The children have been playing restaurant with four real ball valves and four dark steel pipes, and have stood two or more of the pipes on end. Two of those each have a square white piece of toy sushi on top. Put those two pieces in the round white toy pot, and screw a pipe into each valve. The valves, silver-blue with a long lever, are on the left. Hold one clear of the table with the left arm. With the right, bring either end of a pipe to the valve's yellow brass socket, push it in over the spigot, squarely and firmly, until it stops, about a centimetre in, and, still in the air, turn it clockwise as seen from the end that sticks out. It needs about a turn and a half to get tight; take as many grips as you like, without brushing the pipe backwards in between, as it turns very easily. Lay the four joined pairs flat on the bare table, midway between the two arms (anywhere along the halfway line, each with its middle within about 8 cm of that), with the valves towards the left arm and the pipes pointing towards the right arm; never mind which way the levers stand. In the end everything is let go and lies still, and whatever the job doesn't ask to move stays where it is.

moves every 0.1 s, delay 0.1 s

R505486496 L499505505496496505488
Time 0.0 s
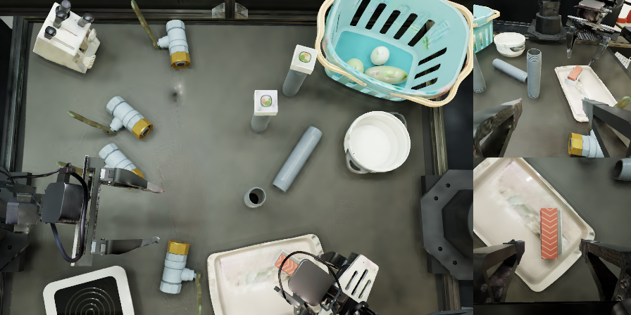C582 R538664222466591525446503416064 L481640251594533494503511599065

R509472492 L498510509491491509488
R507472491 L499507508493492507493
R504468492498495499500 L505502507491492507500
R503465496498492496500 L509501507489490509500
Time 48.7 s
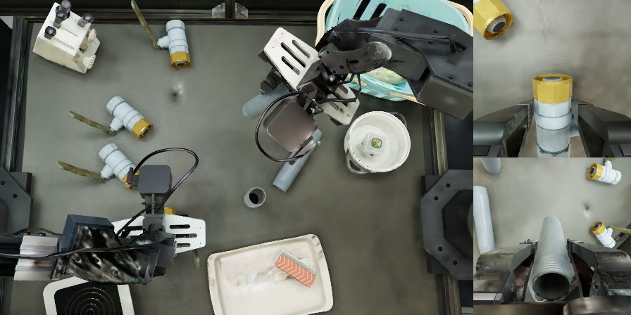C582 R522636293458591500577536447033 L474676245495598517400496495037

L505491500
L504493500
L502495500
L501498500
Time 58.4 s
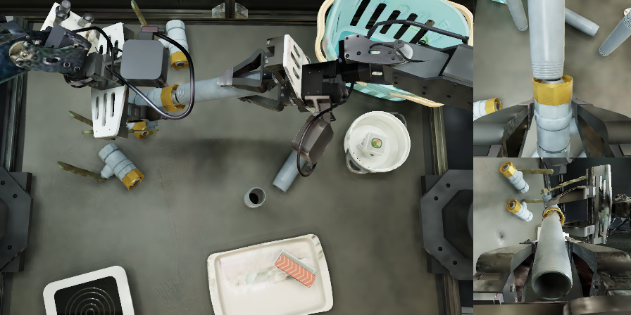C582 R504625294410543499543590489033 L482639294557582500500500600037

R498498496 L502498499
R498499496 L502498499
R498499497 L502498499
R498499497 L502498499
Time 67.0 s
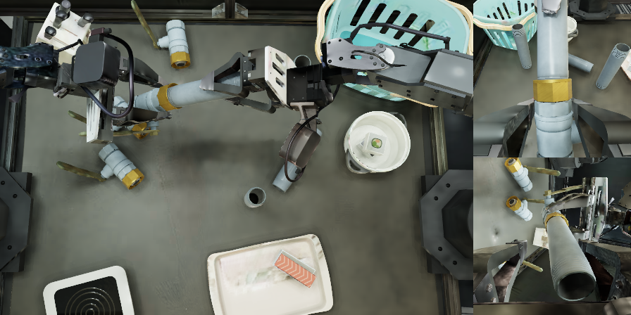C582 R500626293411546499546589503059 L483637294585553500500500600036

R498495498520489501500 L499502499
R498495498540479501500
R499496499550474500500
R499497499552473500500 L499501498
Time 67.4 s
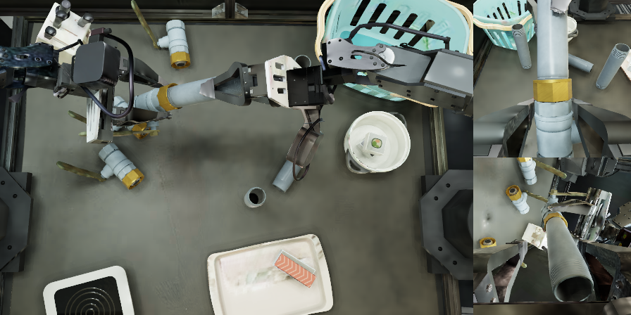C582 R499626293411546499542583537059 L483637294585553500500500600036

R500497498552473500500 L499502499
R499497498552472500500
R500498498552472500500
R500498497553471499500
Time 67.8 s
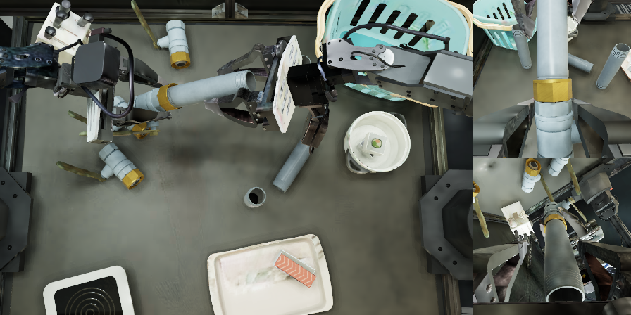C582 R499625294412547499520538590059 L483637294585553501500500600036

R500498498553472499500
R500498499552471499500
R499497499552471500500
R499497500553470500500
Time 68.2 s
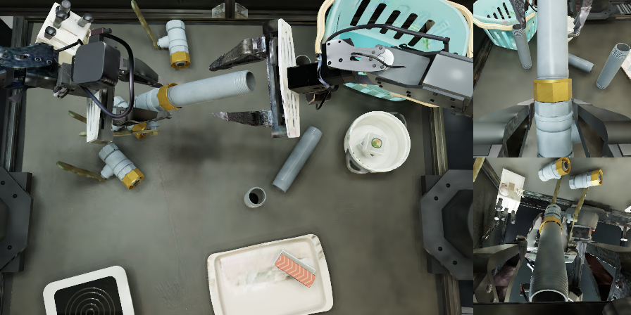C582 R499625294413549499484474595059 L483637294585553501500499600036

R499497501553471500500
R499496502553471499500
R498495502554470500500
R497494503554469500500
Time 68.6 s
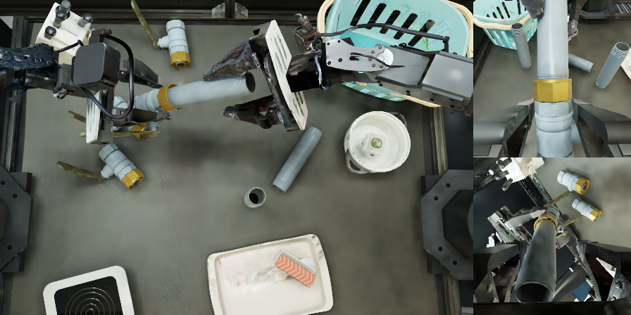C582 R499625293414550499456425549059 L483637294585553500500499600036

R498495502554469499500
R498495502553469499500
R498495502553469499500
R497494502553469500500
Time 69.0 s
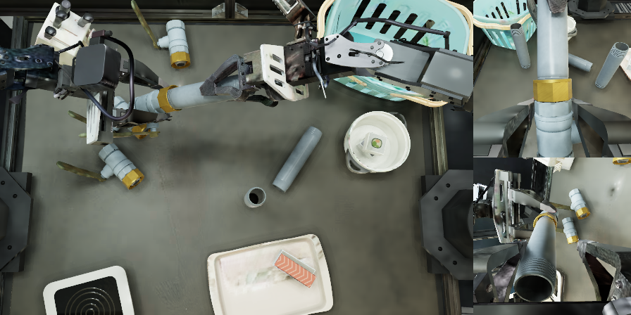C582 R499624293414552500450417475059 L483637294585553500500499600036

R497494502554469500500
R497494501553469500500
R496493500534480500500
R496493498516491501500
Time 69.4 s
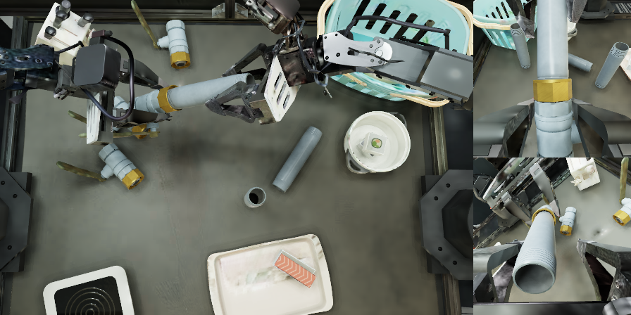C582 R499625293415553501469452418059 L483637294585553500500499600036

R496493498506496501500
R496493498504497501500
R496493498504498501500
R496493499504498502500
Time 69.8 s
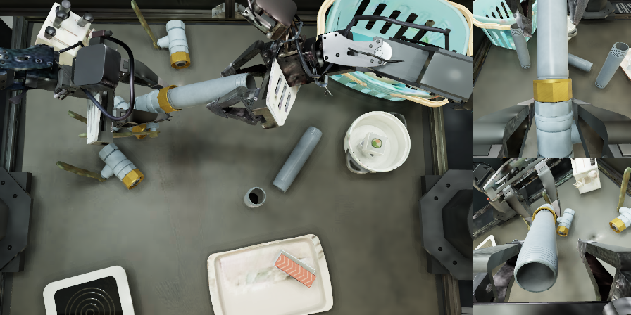C582 R499625293415553501473458413059 L483637294585553500500499600036

R497494498503499501500
R497495499
R498496499
R500497500
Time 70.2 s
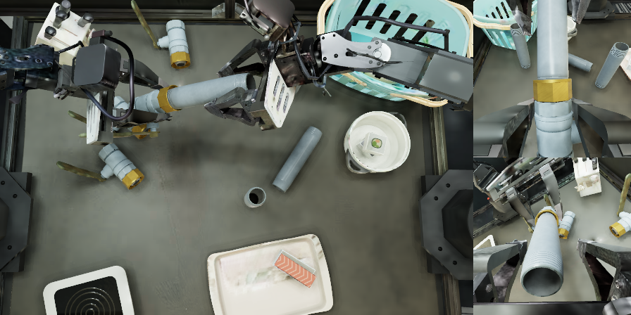C582 R498624292415553502474461412059 L483637294585553500500499600036

hold
hold
R499495498499499501460
R498492496499499501460
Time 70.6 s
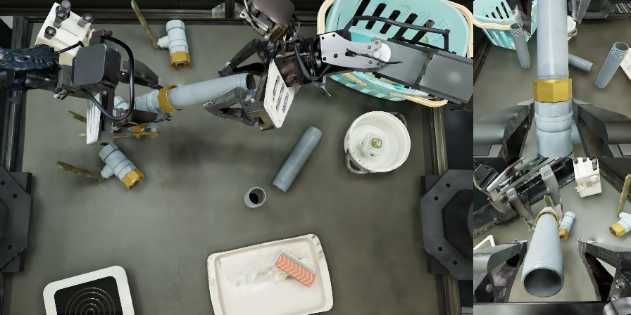C582 R498624292415553502474461412052 L483637294585553500500499600036

R498493497499499501460
R500496501500500500468
R500496501500500501468
R500497501500500501468
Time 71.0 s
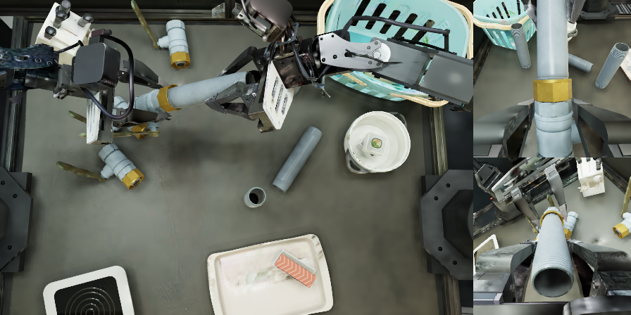C582 R498623291415553500475460412033 L483637294585553500500500600036

R500497501481512501490
R500497501461524501490
R500498501451531501490
R500498501449532501490
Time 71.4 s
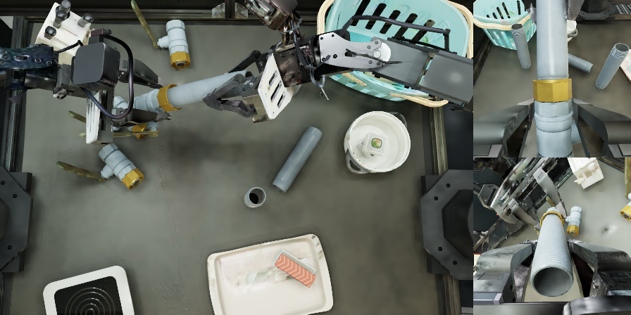C582 R497622291415552500461436434033 L483637294585553500500500600036

R500499502449532501490
R501500501448532501490
R501501501448532500490
R501500502449532500490
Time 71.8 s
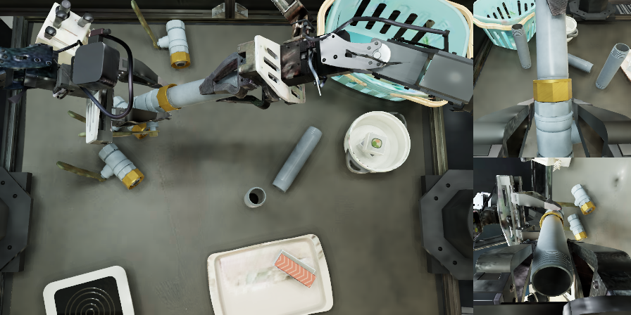C582 R497622292415552500448415507033 L483637294585553500500500600036

R502501501449532500490
R502501500449532500490
R502501500447533501490
R502502502448533500490
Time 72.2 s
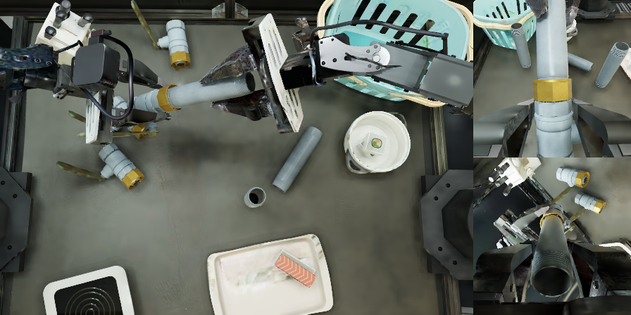C582 R497622293414552500466444575033 L483637294585553500500499600036

R503503502448533500490
R503504502448532500490
R503505502448532499490
R503506501448532499490
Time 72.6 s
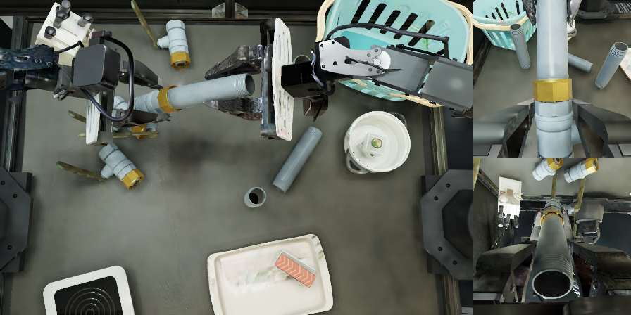C582 R497622293414551500504506600033 L483637293585553500501499600036

R503506500448532499490
R502505499448531499490
R502504499467519499490 L499500503
R501504500485508500490 L499500503
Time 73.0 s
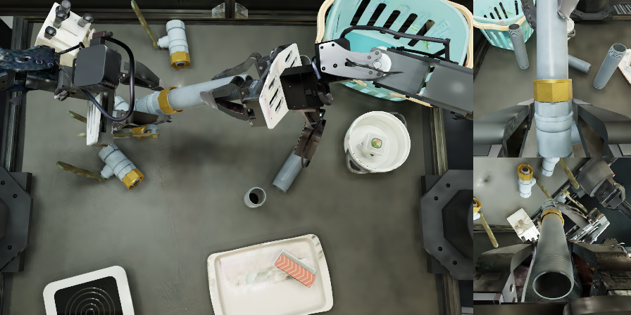C582 R498623293414551501537561570033 L484637293585553499501500600036

R501505500495503499490 L499501502
R501504500496502499490 L499500502
R501505498496501499490 L499500502
R501504499497501500490
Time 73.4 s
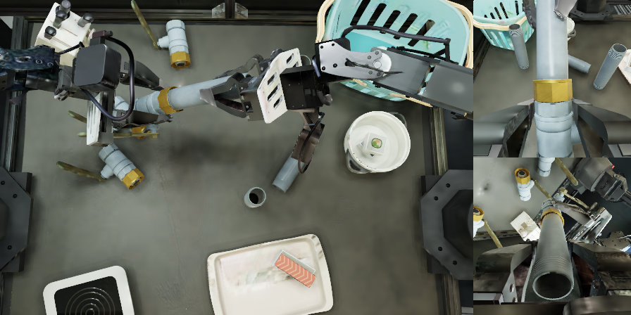C582 R498623293414551501540565564033 L484637293585553499500501600036

R501505499497501499490
R501504498 L499499502
R501504499
R501504499
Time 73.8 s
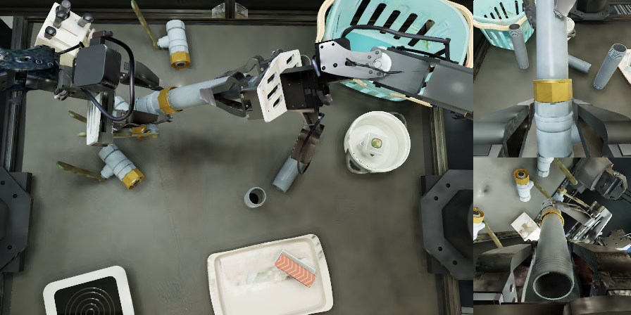C582 R498623293414551501541567562033 L484637293585553499501500600036

R501503499
R501503500
R501503500
R501503500
R501502500
R501503500
R501503500
hold
R501503500
R501502500
R501502500500500500527
R501502500500500500527
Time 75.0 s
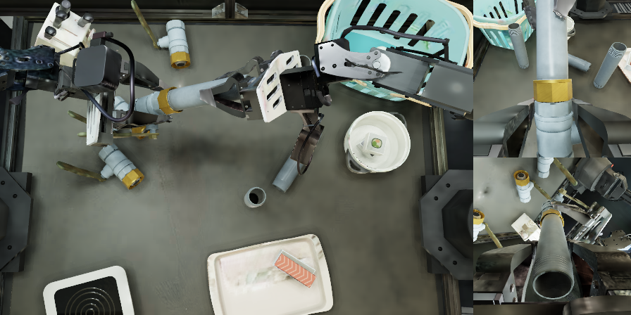C582 R498623292414551501541567562034 L484637293584553499501500600036

R500501500500500500522
R500499502 L503499495
R499499502 L504499492
R499499502 L504498492
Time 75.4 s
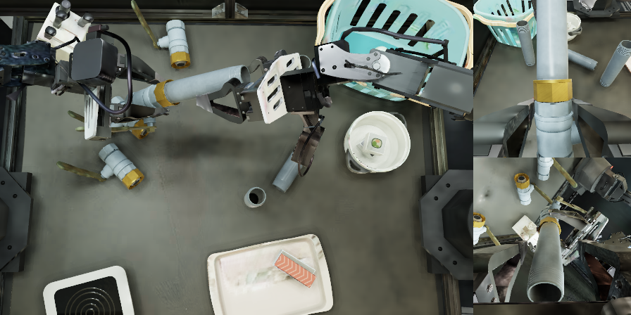C582 R498624292414552500541568561058 L482638296584554502498499600036

L504499493
R513491501 L502499496
R525484501
R532477501
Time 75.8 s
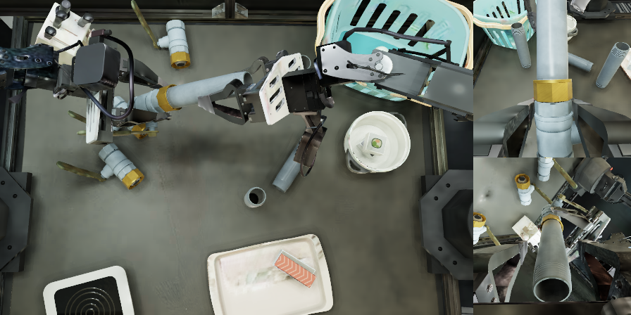C582 R500623291415552500541567562058 L483637294585553500500499600036

R535476502
R536477500
R535479501
R522487501519489499500 L500494501500500505490
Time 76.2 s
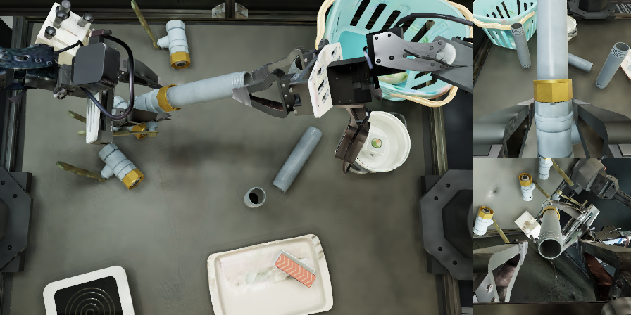C582 R512615292414551500540567562058 L483637294585553500500500600036

R510495500538477499500 L501487502500500509490
R503500500548470499500 L504487504502501511490
R502501500550469499500 L507491506504502511490
R502501501550470499500 L508501509504502512490
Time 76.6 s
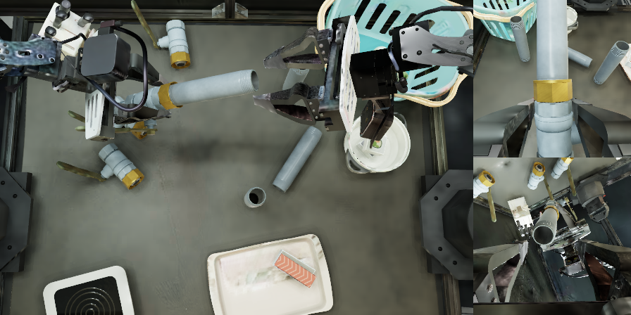C582 R515612292414552500517528594058 L484635294578562499500502600036

R502501501550470500500 L509512511503501513490
R501501502551469500500 L510522513503500514490
R501501502551469500500 L512527514503500513490
R501502502550470499500 L512531514502501513490
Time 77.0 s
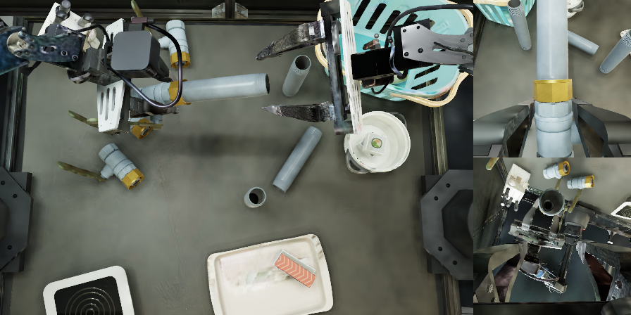C582 R515611292414552500483471594058 L486638297569572499500501600036

R500502502550470499500 L512533514502501512490
R500502503551469499500 L511535514502500512490
R500500503552469499500 L511535513503500511490
R499499504552469500500 L510535512503500511490
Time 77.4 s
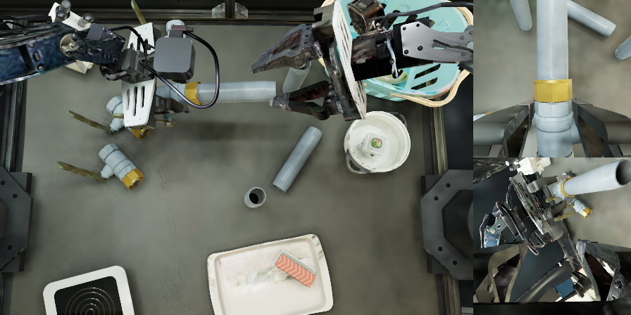C582 R515611291415552500451420536058 L489651301556583498501501600036

R498497504552469500500 L510534511503501510490
R499498504552469500500 L509534511503501510490
R499497504551469500500 L508534509503501511490
R499496504533480500500 L506522507503500507490
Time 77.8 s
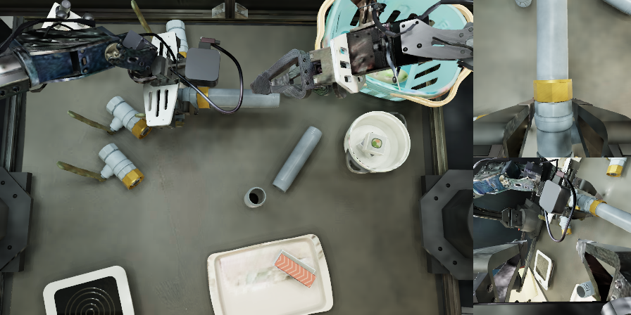C582 R515612291415552500452422459058 L491664303544590498502501600036

R498496504530482500500 L504519505503501506490
R498497504533481500500 L503519504503501506490
R498497504533481501500 L503519504503501506490
R498496503527484501500 L503517504502501503490
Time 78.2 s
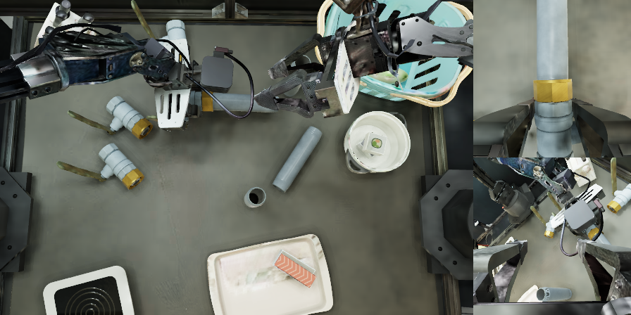C582 R516612291415553500465444425058 L492671304537593499502501600036

R498496504521488501500 L503513503
R498495503518490501500 L503510504
R498496502515492500500 L502508504503500499490
R498496502512493500500 L501508503
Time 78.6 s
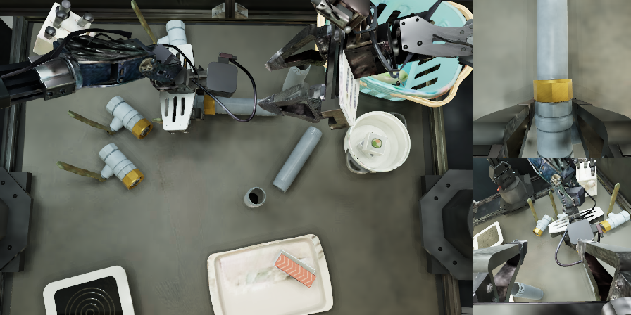C582 R516612291415553500480469407058 L492677304534594498502501600036

R497496502511493501500 L500508502
R497495501511493501500 L499509501
R496496501511494501500 L498511501
R497496501508495501500 L498509500
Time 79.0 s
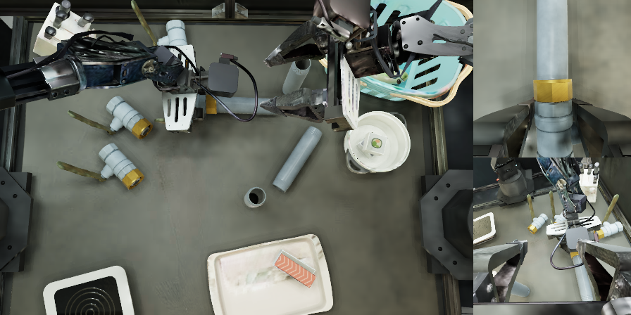C582 R516612291415553500489483402058 L493679305535594499501500600036

R497495501505497501500 L497507500
R497495501 L496506500
R497496501 L497505500
R497496501 L496505500
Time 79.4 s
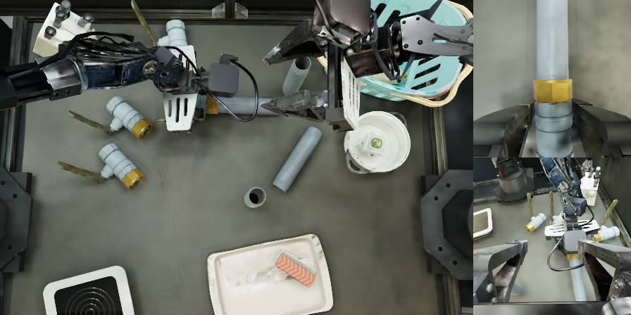C582 R516612291415553500492488401058 L494679305536593500501500600036

R497496501 L497505500
R498497500 L497505499
R498499500 L497504500
L498502500
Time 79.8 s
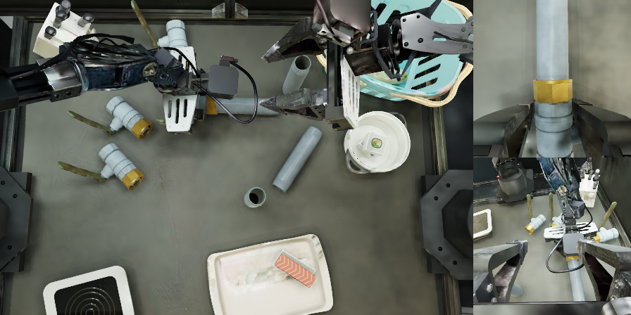C582 R516611291415552501492489401058 L493680305535594500502499600036

hold
hold
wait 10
L500500500500500500517
L500500500500500500517
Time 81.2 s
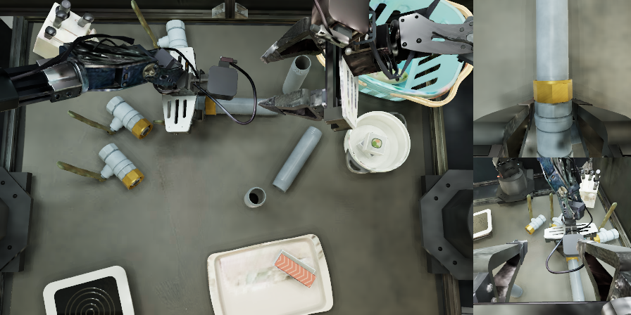C582 R515611291415552500493489401058 L493680305535594501502499600037

L500500500500500500515
hold
hold
hold
